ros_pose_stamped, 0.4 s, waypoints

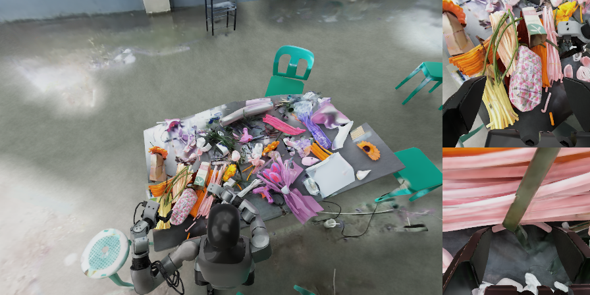R 306 57 12, 14 35 -93, 93 -38 0, 63. L 152 288 256, 75 -27 -60, -32 -95 3, 82. Camera -109 14 1199, 54 3 -84, 6 -100 0
right_pose: {position: {x: 0.3060, y: 0.0569, z: 0.0123}, orientation: {x: -0.815, y: -0.547, z: -0.160, w: 0.106}}
right_gripper: {position: 0.0625}
left_pose: {position: {x: 0.1520, y: 0.2882, z: 0.2556}, orientation: {x: 0.885, y: -0.139, z: 0.437, w: 0.083}}
left_gripper: {position: 0.0817}

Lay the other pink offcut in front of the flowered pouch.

right_pose: {position: {x: 0.2976, y: 0.0460, z: 0.0187}, orientation: {x: -0.815, y: -0.548, z: -0.152, w: 0.110}}
right_gripper: {position: 0.0562}
left_pose: {position: {x: 0.1520, y: 0.2881, z: 0.2555}, orientation: {x: 0.885, y: -0.140, z: 0.436, w: 0.083}}
left_gripper: {position: 0.0818}
